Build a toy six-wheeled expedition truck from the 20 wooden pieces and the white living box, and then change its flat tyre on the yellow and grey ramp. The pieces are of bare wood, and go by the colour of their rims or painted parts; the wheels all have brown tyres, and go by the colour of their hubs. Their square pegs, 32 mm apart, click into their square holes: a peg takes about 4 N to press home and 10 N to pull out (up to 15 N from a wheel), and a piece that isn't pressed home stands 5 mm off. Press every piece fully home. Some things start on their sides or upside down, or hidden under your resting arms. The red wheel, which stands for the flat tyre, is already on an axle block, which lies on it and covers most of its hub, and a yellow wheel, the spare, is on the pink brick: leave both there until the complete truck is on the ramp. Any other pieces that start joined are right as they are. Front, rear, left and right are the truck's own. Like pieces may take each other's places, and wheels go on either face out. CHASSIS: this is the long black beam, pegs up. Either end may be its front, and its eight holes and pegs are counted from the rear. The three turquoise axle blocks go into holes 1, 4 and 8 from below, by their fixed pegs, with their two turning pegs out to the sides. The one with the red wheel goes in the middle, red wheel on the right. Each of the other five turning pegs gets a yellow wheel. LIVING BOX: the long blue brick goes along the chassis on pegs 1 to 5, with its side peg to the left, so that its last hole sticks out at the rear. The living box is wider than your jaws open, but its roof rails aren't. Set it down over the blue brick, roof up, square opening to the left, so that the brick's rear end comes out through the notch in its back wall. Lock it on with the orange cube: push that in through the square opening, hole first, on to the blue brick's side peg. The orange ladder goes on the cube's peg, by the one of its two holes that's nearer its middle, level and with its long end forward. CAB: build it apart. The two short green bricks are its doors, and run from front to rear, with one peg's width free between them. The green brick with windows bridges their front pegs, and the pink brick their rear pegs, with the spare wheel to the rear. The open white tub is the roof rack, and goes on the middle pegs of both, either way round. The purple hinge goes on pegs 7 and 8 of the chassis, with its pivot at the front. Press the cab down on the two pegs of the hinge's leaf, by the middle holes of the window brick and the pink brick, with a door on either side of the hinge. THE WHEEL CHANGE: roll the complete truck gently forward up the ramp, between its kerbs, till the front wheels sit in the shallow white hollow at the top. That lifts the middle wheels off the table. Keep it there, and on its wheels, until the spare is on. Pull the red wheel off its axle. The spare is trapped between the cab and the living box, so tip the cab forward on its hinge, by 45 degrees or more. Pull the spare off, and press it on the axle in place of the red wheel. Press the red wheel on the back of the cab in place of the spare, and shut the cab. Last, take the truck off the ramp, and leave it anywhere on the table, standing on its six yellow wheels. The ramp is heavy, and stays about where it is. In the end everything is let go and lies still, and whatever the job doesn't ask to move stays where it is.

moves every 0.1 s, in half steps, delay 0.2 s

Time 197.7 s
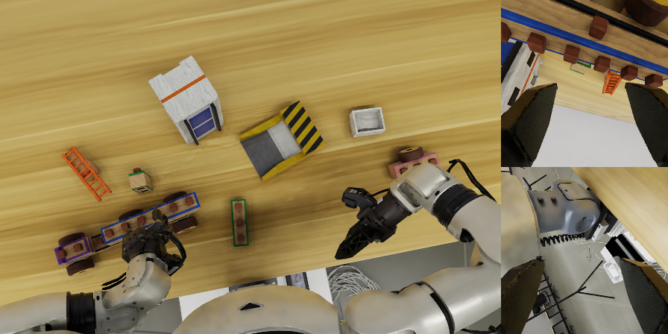C578 R540692254438556446539583540062e577632253 L450691265472582550429517432058e423639228

L503494505488470465500
L501494504488470465500
L503494507490470466500
L501494506490470466500e496486481
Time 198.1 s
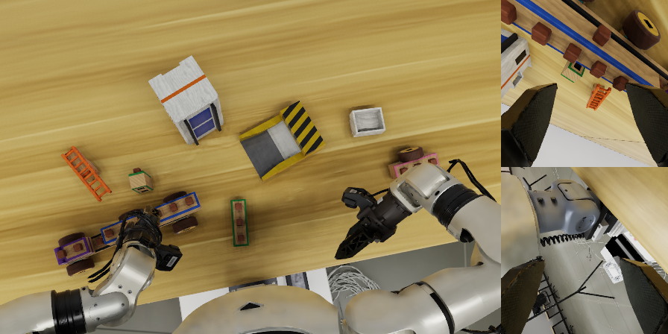C578 R540692254438556446539583540062e577632253 L450691264482591537447523418058e422635226

L500496508490470466500
L500494512490470466500
L499492516492470466500
L497496514492470468500
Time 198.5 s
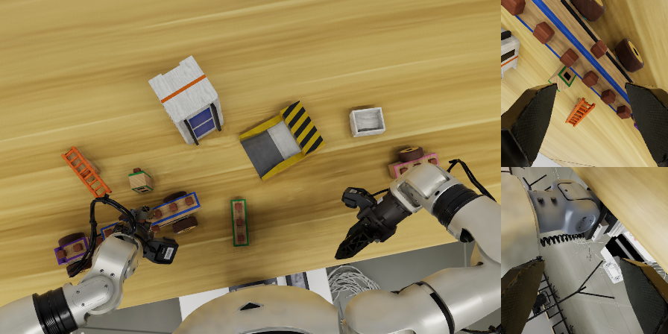C578 R540692254438556446539583540062e577632253 L451692263496596526468523408058e421632223

L498498512492468468500
L497498514492468468500
L496498511490468468500
L495500513490470468500
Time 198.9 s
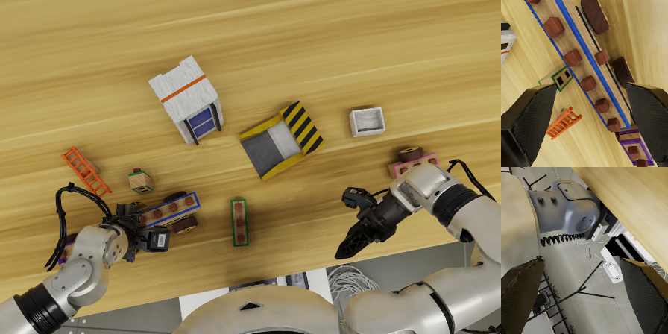C578 R540692254438556446539583540062e577632253 L451692263509598519488520403058e421631221

L495500513492470468500
L493502515492468468500
L493502515492468468500
L493502517492468468500
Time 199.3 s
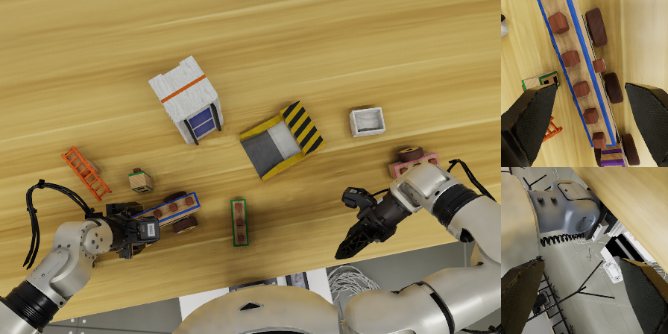C578 R540692254438556446539583540062e577632253 L451694263526596513509511401058e421631219

L495504515492470468500
L495504515492470468500
L493500515496478479500
L493494515502488490500
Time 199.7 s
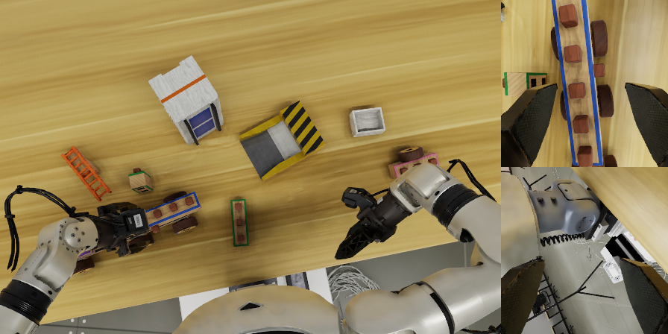C578 R540692254438556446539583540062e577632253 L451697264544589512530497405058e421633219

L495490513
L495490513
L495490513
L493490513
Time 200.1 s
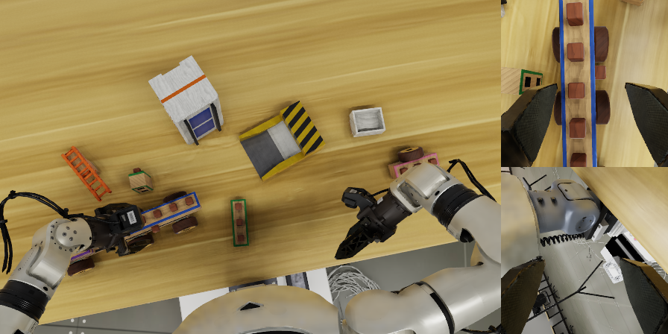C578 R540692254438556446539583540062e577632253 L451697264548587513534495406058e421634219

L494492511
L497496507
L497498504
hold
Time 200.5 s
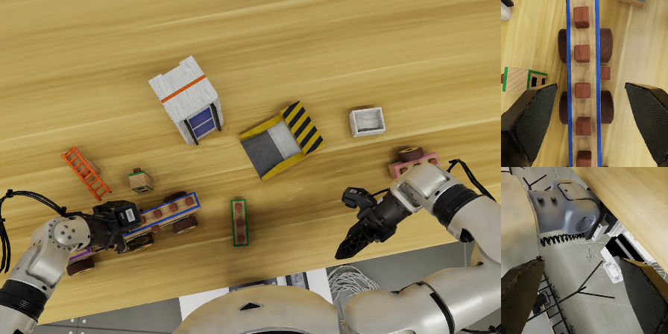C578 R540692254438556446539583540062e577632253 L450696265548587514535496406058e421634219

hold
L497514504498500502492
L495526505496498501492
L493534503
L492530498
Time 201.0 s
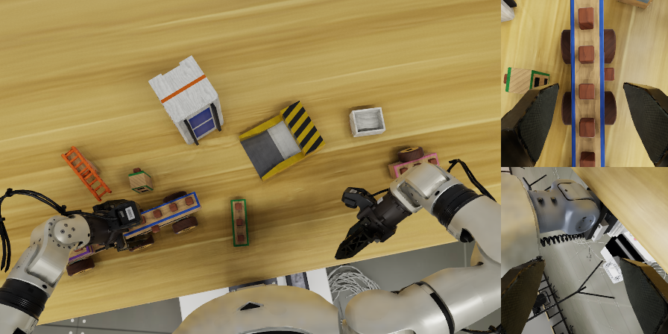C578 R540692254438556446539583540062e577632253 L450697267548587515536496407051e421635219

L494526497
L499522496
L499522496
L501522496
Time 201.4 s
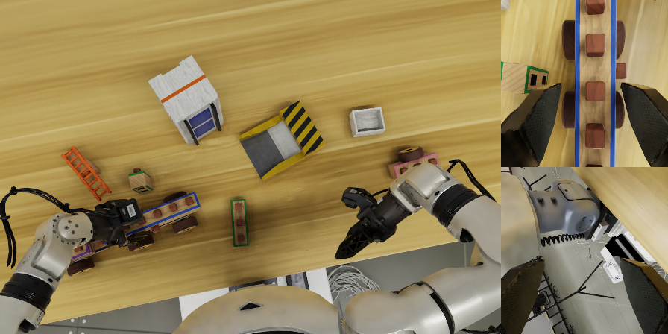C578 R540692254438556446539583540062e577632253 L449701267547587514537495407050e422638221

L499522496
L499518496
L499512496
L501508494
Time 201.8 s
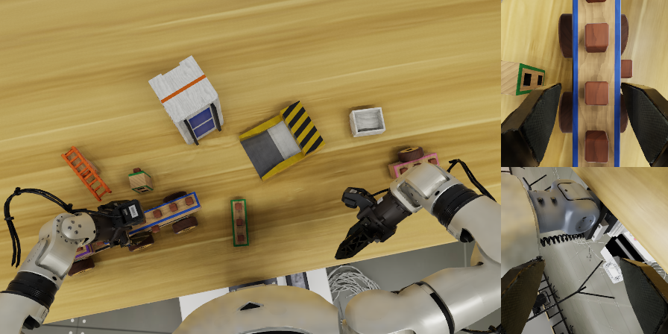C578 R540692254438556446539583540062e577632253 L449704267547587514537495407050e422640221

L503506494
L503506494
L503504496
hold
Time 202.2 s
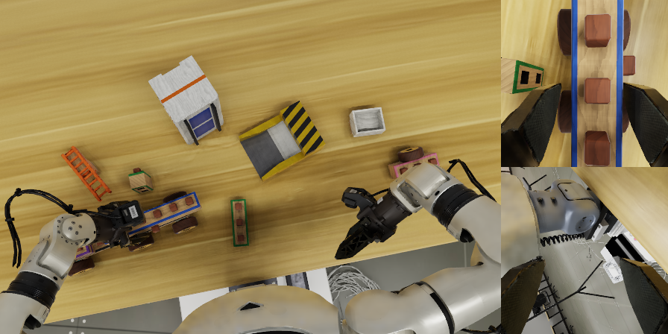C578 R540692254438556446539583540062e577632253 L449705267547587514537495407050e422640221

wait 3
L502500498
L503500496
L503500496
hold
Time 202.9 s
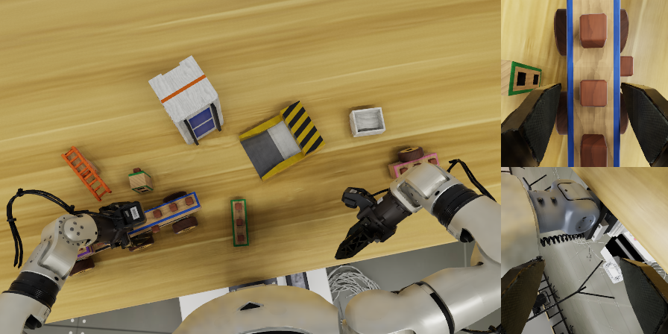C578 R540692254438556446539583540062e577632253 L450705266547587513536495407050e422640221

hold
L496500499
L496500499
hold
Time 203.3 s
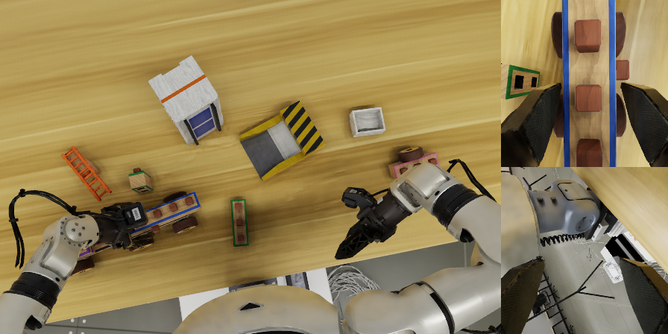C578 R540692254438556446539583540063e577632253 L450705266547587513536495407050e422640221

hold
L500500500500500500460
L500500500500500500460
L500500500500500500465
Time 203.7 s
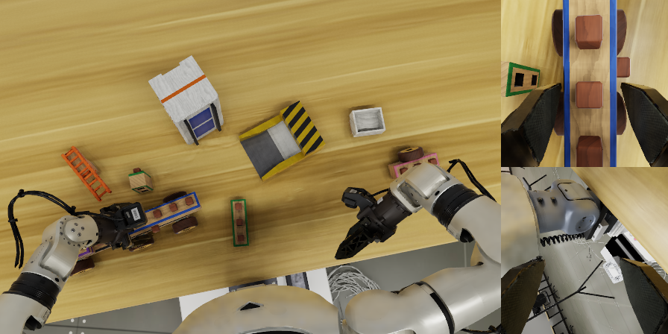C578 R540692254438556446539583540063e577632253 L450705266547587513536495407035e422640221

L500500500498500500470
L500500500498500500470
L500500500500500500470
hold
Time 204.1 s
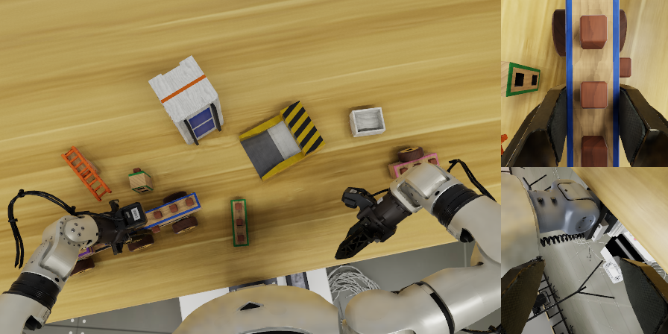C578 R540692254438556446539583540063e577632253 L450705266547587513536495407032e422640221

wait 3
L499510496498500500490
L498522491496500501490
L497530485493498503490
L494534478489498504490
L492534476489498506490
L488532475489498506490
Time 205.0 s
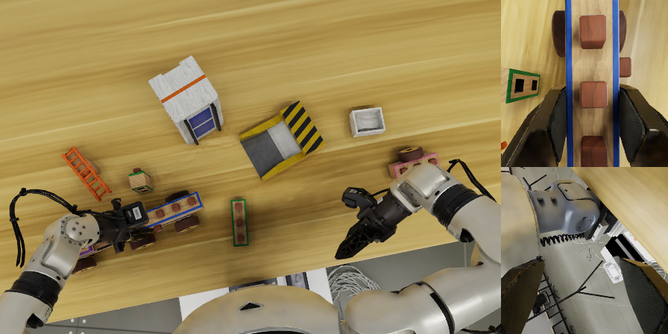C578 R540692254438556446539583540063e577632253 L451705267549586513535495406031e422641222

L488530475490496508490
L490516486495498507490
L494500497499498506490
L493502495
